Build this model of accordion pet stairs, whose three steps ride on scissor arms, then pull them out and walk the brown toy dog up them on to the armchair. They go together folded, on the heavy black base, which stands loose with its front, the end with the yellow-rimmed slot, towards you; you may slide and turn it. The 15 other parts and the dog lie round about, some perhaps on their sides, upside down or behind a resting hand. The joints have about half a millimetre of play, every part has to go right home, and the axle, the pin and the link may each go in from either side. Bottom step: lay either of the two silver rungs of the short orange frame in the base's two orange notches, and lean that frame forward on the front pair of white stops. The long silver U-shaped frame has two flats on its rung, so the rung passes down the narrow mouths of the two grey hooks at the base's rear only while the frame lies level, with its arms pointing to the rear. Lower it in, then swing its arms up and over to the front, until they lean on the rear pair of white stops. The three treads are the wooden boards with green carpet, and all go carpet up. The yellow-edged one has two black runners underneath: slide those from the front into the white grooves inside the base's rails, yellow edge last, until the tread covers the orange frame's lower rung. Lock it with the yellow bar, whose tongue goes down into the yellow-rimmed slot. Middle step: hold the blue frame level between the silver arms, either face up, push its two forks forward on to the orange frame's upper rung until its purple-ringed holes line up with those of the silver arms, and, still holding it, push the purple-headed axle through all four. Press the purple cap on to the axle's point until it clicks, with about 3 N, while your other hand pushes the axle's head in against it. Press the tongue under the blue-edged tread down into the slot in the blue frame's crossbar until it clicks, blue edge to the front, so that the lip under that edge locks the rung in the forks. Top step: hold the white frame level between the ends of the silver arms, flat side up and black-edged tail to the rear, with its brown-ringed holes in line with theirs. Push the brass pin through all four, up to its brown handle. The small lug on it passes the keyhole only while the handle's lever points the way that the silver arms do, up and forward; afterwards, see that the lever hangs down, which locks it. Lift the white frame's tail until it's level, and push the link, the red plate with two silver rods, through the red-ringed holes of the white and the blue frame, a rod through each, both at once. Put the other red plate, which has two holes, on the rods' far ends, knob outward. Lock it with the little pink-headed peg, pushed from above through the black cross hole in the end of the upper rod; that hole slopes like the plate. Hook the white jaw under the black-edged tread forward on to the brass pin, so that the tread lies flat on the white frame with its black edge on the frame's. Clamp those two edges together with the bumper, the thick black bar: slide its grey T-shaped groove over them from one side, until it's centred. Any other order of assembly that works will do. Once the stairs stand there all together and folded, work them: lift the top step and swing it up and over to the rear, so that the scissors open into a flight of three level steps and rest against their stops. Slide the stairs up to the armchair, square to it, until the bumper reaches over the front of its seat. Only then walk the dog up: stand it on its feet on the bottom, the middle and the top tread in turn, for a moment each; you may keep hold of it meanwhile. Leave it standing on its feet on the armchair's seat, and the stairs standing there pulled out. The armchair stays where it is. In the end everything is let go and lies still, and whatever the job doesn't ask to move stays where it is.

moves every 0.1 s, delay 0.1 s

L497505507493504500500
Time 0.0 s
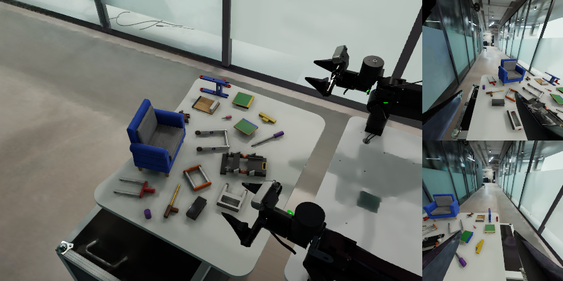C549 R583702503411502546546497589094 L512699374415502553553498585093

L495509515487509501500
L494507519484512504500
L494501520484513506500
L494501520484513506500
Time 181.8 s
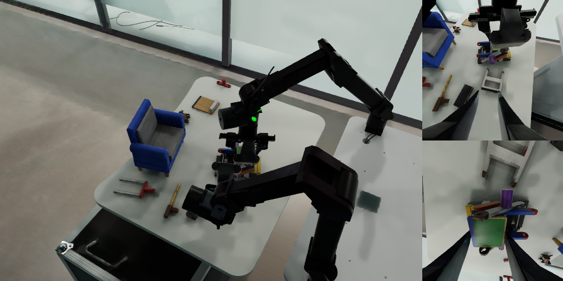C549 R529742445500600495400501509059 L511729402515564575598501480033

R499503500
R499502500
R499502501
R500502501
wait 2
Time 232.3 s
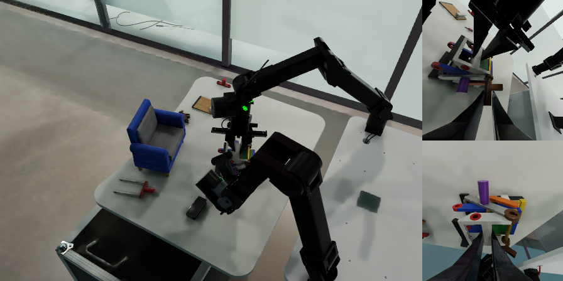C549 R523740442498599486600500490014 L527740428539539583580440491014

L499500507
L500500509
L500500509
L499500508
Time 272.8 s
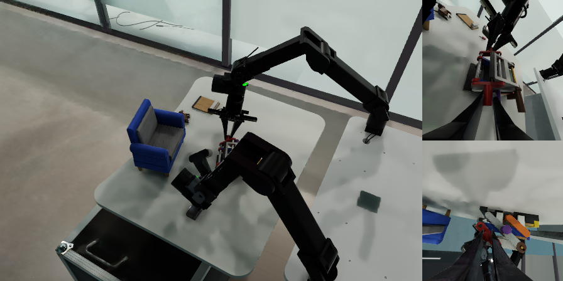C549 R516744462482571432598515490014 L510745434539538584580441490015

R499500495
R499501493
R499500494
R499500497
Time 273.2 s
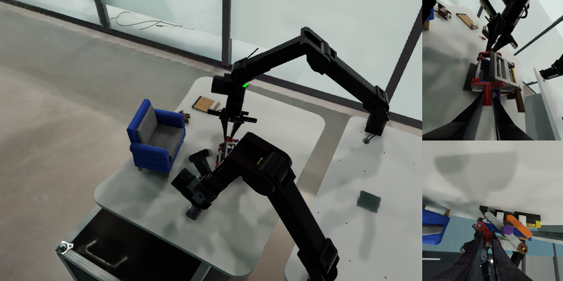C549 R515744460482572433598515490014 L510745434539538584580441490015

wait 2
R500500499
R499500497
R499500496
R499500495 L500500501
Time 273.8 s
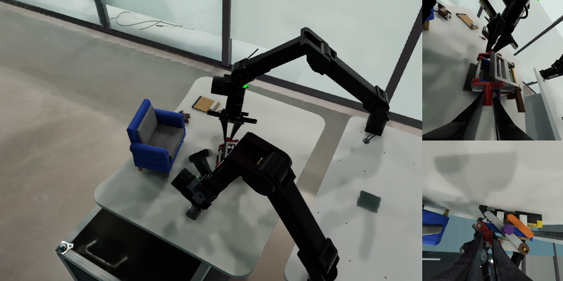C549 R515744459482572433598515490014 L510745434539538584580441490015

R499500496
R499500496 L500500501
R500500497 L500500502
R500500496 L500500502
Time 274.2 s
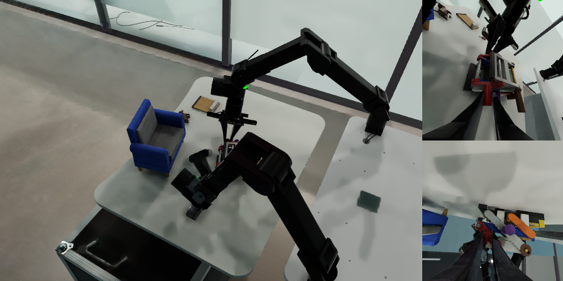C549 R515744458482572433598515490014 L510745434539538584580441490015

R500500496 L500500502
R500500496
R500500495
R500500495
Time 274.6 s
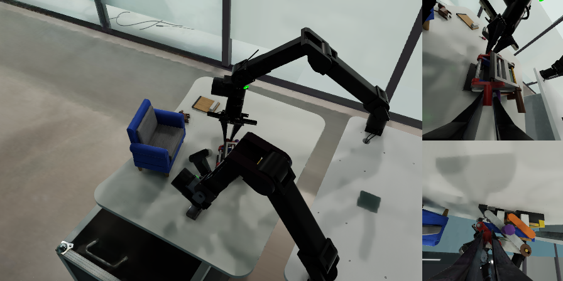C549 R515744458482572433598515489014 L510745434539538584580441490015

R500500496
R500499496
R500499496
R500499496
R500499496499499500516
R500499496499499500516
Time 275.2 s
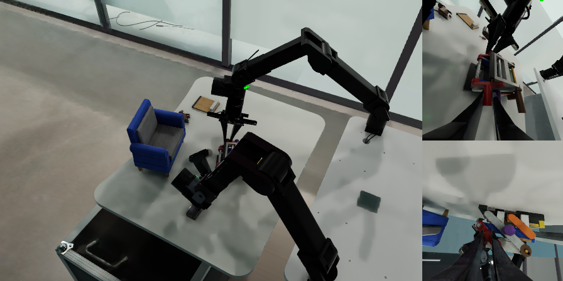C549 R515744458482572434598515489016 L510745435538538584580441490015

R500499497499500500512
hold
R502499499
hold
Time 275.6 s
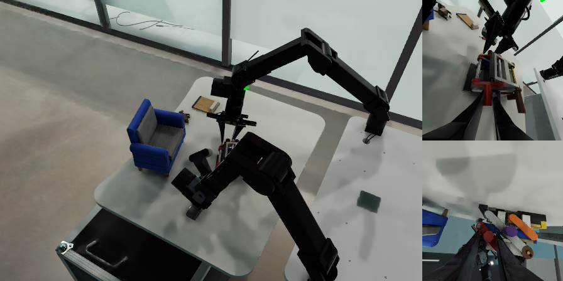C549 R515745457481573434598516490029 L510745435538538584580441490015

hold
hold
hold
hold
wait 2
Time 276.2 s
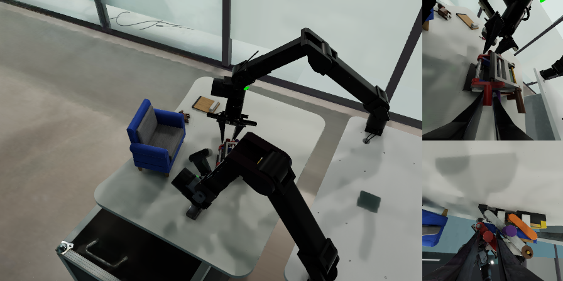C549 R515745457481572433598515489029 L510745435539538584580441490015

R504489514500499503500
R507479529501498505500
R506483531505495512500
R502497528510493517500
R501509525514492519500
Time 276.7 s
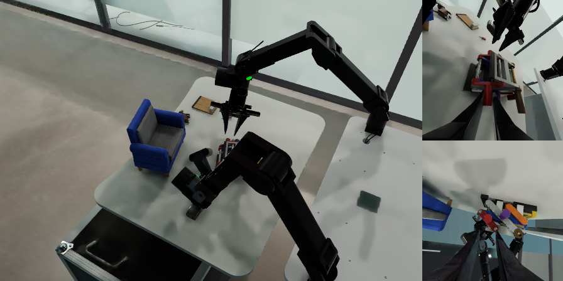C549 R518737462478568430597523492029 L510745435538538584580441490015

R500511526515492520500
R499509528516493521500
R498510529516493521500
R498511529517493521500
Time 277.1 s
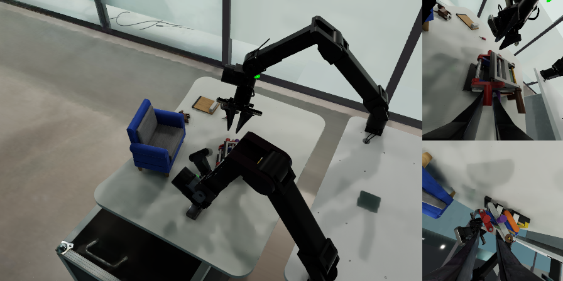C549 R520738466470567432589545505029 L510745435538538584580441490015

R498512529518493520500
R498511529519494520500
R498512530519494520500
R498512530520494520500
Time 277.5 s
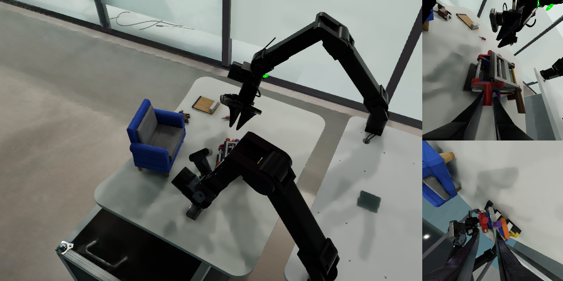C549 R522739471461565435574564520029 L510745435538538584580441490015

R498512530520495519500
R497511530521495519500
R497511531521495519500
R497511530522495518500
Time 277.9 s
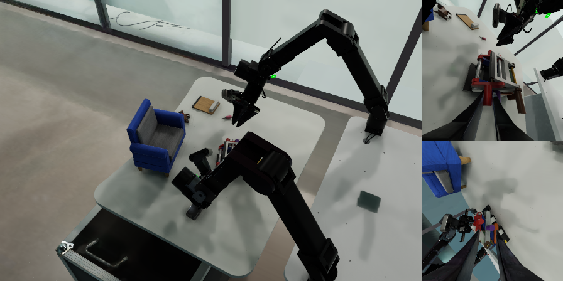C549 R524741476452563440555576536029 L510745435538538584580441490015

R498511530522496518500
R498511531522496518500
R497511531522496517500
R497510531523497517500
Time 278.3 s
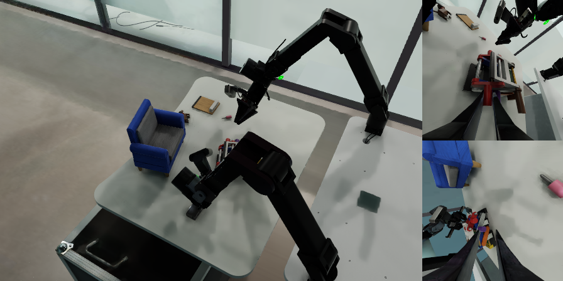C549 R525743481444561444533579552029 L510745435538538584580441490015

R497509531524497517500
R497509531524497516500
R497509532524498516500
R498509532524498516500
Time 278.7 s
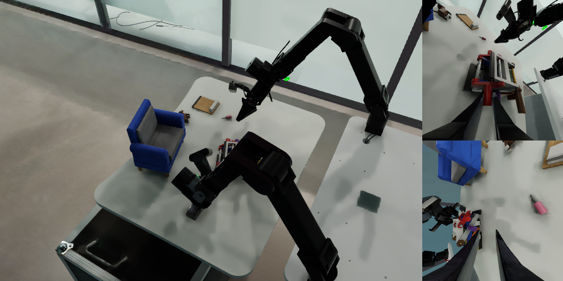C549 R526745486436558449512573568029 L510745435538538584580441490015

R498509532525498515500
R498508532525499515500
R498508532525499515500
R498508532526499514500
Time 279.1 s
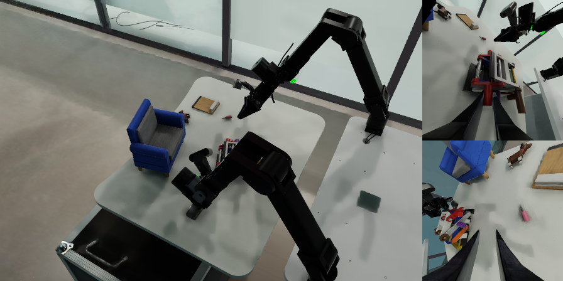C549 R527747491429554455493558581029 L510745435538538584580441490015

R498508533526500514500
R499509532526500513500
R499510532526500513500
R499511532526501512500
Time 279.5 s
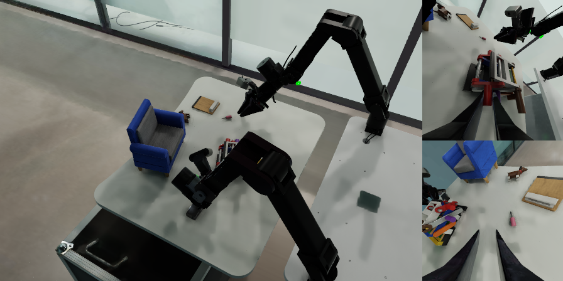C549 R528748496423550460477536590029 L510745435538538584580441490015

R499511532525502511500
R498508528519504507500
R495509524514505504500
R494510523512505503500
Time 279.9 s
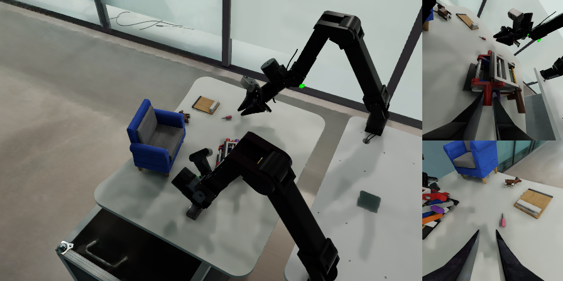C549 R528750501419546465469516594029 L510745435538538584580441490015

R493511522512506502500
R493510523512506502500
R492511523512506502500
R493510522511506502500
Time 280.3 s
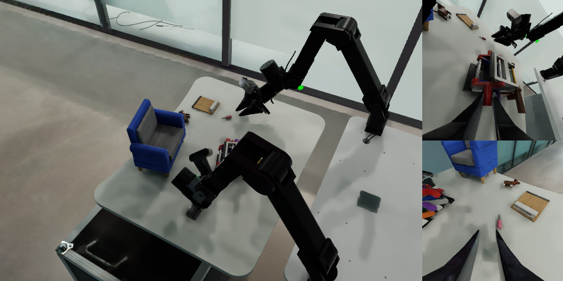C549 R526752502417546467467509594029 L510745435538538584580441490015

R496508520509507501500
R497506519508507501500
R498506519507507500500
R499507518506507499500
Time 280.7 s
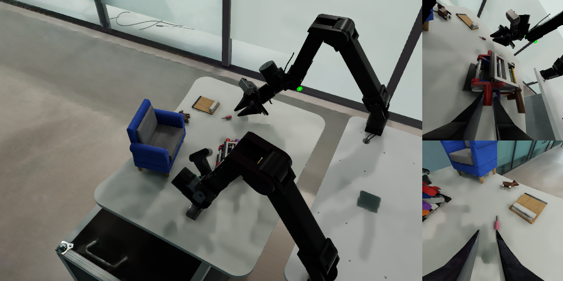C549 R525752503417545468466505594029 L510745435539538584580441490015

R499507518506507499500
R498505515505506500500
R499502511504504500500
R499501506
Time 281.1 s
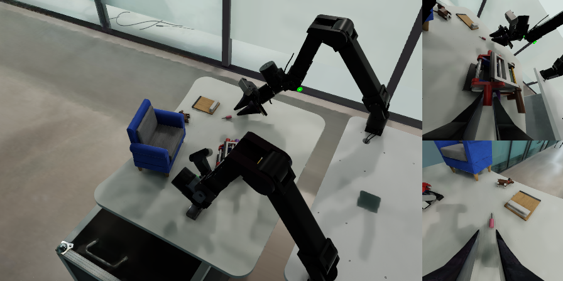C549 R525754506416547473471501596029 L510745435539538584580441490015

R500500503
hold
hold
hold
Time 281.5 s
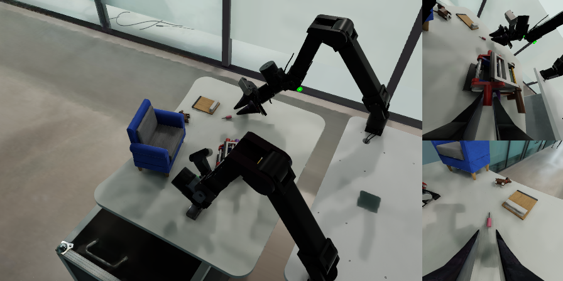C549 R525754507415547475472500596029 L510745435539538584580441490015

hold
R493504498
R488507497
R487509496
R490507496
R494504498
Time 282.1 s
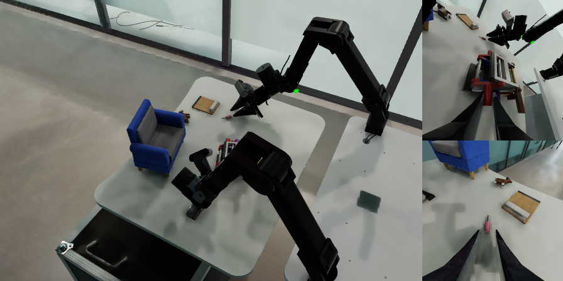C549 R521756507415547475471499596029 L510745435539538584580441490015

R495503498
R494504498
R494504497
R494504497
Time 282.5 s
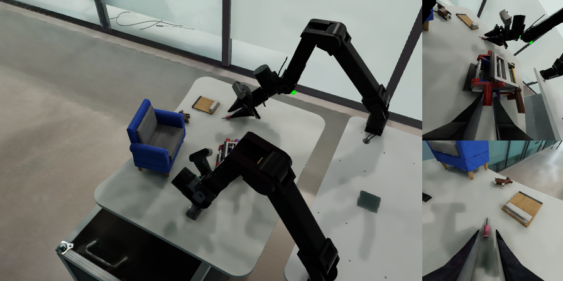C549 R519757506415547476472499596029 L510745435539538584580441490015

R493504497
R494504498
R497503498
R499502499
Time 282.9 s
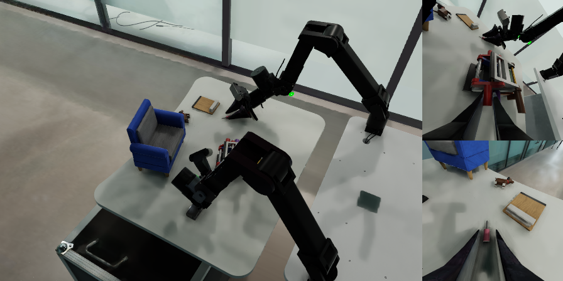C549 R517759505415547476472499596029 L510745435539538584580441490015

hold
hold
R499501499499500501471
R499501499499500500471
R499500499499500500486
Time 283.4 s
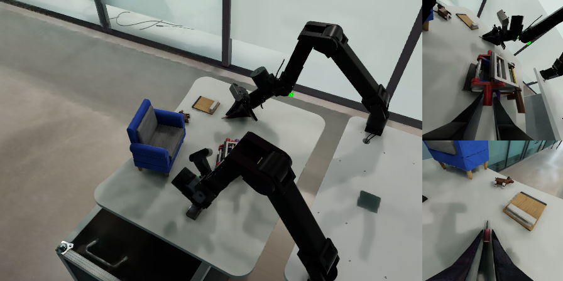C549 R517759505415547476472499596012 L510745435539538584580441490015

R500500499499500500491
R501501499499500500491
R501501499500500500491
hold
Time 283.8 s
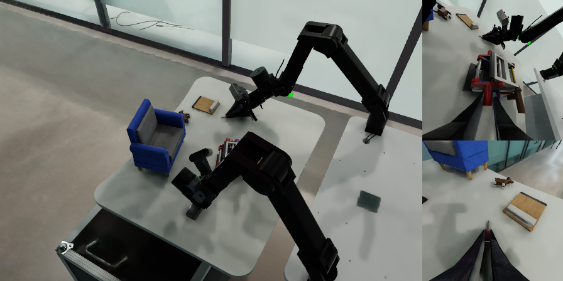C549 R517759505415547476472500596010 L510745435539538584580441490015

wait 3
R502485493497502497491
R504471486494504495491
R504470479490508492491
R506480477488511489491
R509490474486512486491
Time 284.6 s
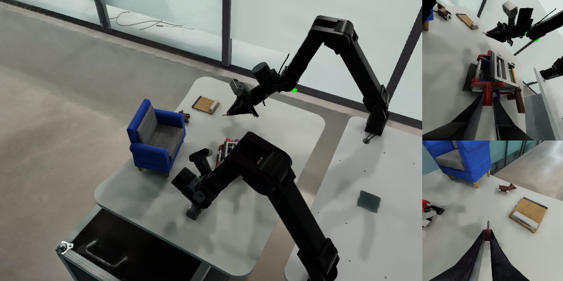C549 R518750499417550476478509597010 L510745435539538584580441490015

R509489474486512486491
R509488474486512486491
R509488474486513486491
R510490473486513486491
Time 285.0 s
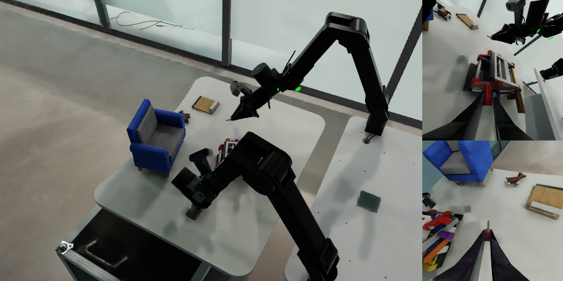C549 R521745487423560478494528596010 L510745435539538584580441490015

R511490473486513486491
R511489473486513486491
R510488474486513486491
R508487474487513486491
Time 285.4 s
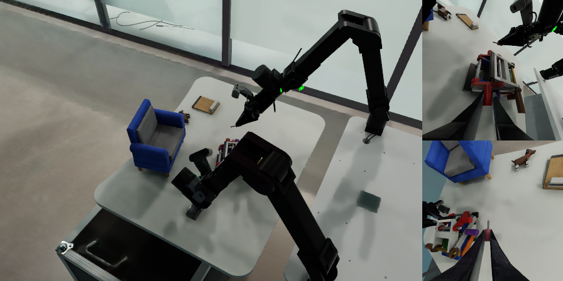C549 R525741475431569477514544589010 L510745435539538584580441490015

R509488475487512486491
R507492485492508491491
R506493488493508492491
R505493487493508492491
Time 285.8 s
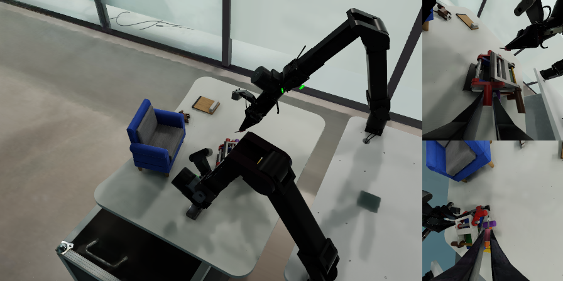C549 R528737466438575475531552579010 L510745435539538584580441490015

R504491485493507493491
R503493491495506495491
R501496493497505496491
R498498494498504497491
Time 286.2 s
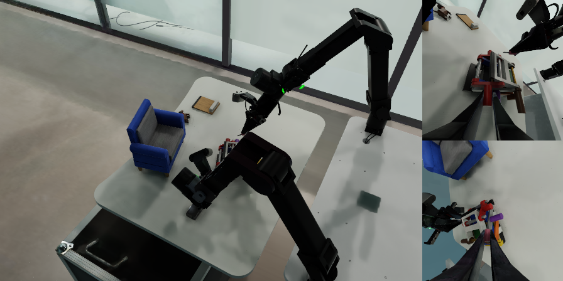C549 R529735461443577473541555572010 L510745435539538584580441490015

R498499493498503497491
R498501495498503497491
R499503495498503496491
R498502495498503497491
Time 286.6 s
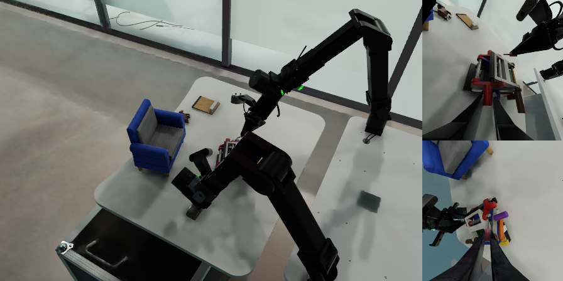C549 R528735458444578472545557569010 L510745435539538584580441490015

R499501496499502497491
hold
hold
hold
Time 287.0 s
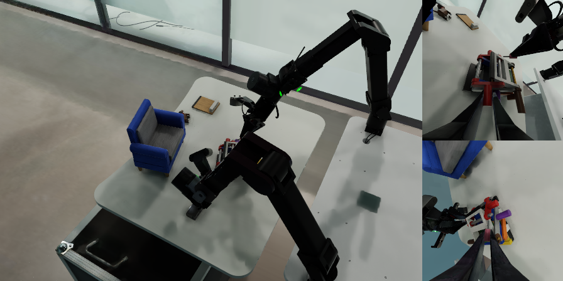C549 R528735456445579472548557567010 L510745435539538584580441490015

hold
hold
hold
hold
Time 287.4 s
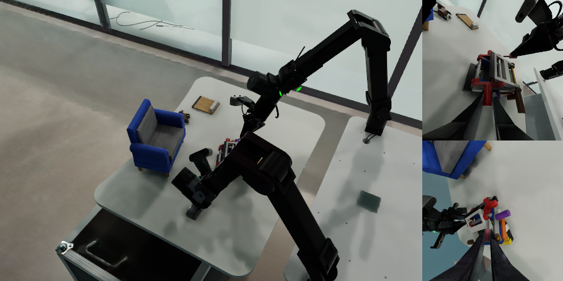C549 R528735456446579472548556567010 L510745435539538584580441490015

hold
R499501501500501500491
R498502502501502500491
R497502502
R496501501
R497500500
